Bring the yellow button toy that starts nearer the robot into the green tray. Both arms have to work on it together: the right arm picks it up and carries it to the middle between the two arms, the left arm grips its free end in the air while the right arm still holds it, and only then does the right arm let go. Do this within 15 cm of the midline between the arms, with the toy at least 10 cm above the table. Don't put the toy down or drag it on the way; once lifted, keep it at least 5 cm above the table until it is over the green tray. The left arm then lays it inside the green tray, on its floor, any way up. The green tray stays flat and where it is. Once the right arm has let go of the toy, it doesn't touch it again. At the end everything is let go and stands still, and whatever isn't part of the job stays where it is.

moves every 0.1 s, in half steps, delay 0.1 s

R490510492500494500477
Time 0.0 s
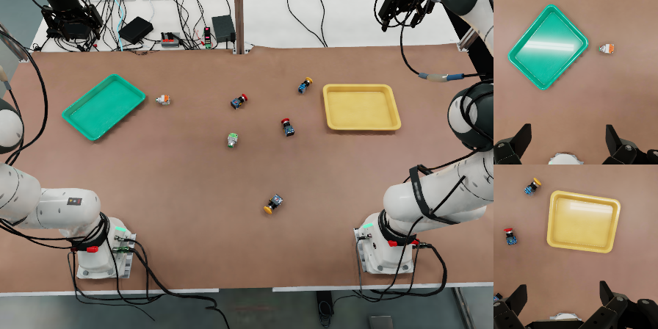C565 R623663439503600492599499514089e631616328 L378667437495600495599505509089e371616323

R482520486500488500477
R452546464500470502478
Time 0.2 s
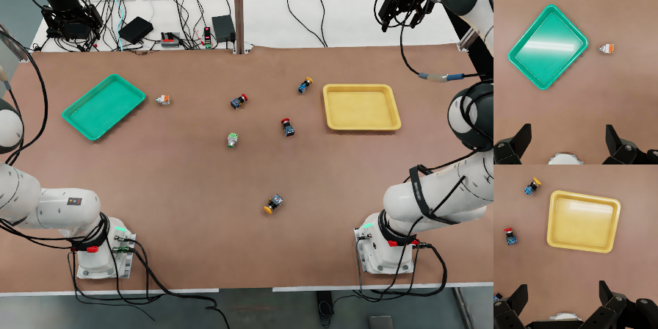C565 R623663439503600492599499515079e631616328 L378667437495600495599505509089e371616323

R428570443502454502500
R409586421502442502500
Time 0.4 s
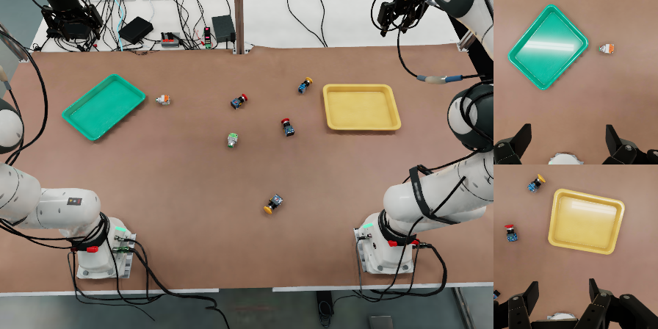C565 R618668438503600491597499525066e630615327 L378667437495600495599505509089e371616323

R401594403504438504500
R401594395504436504500
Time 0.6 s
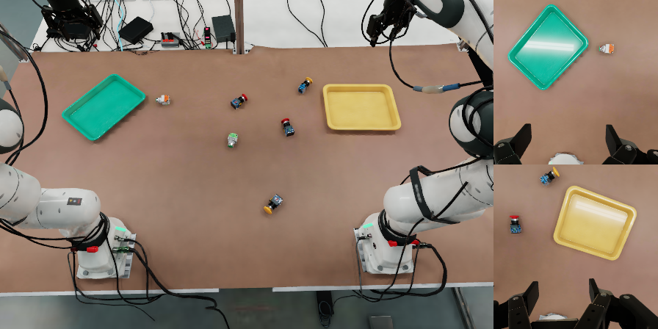C565 R610675433505600492591499540066e629615322 L378667437495600495599505509089e371616323

R405594391504436506500
R407592391504436506500
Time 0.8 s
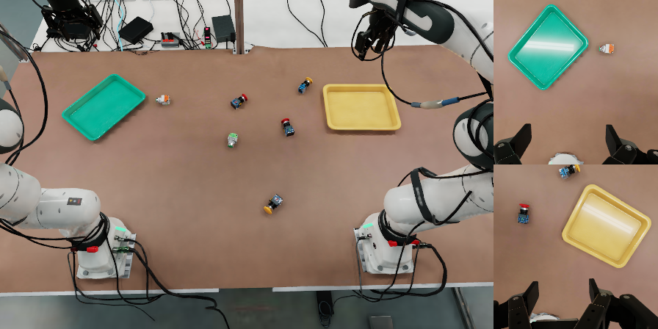C565 R602682426505600492583500555066e629614316 L378667437495600495599505509089e371616323

R407590393504436508500
R409588393504436508500
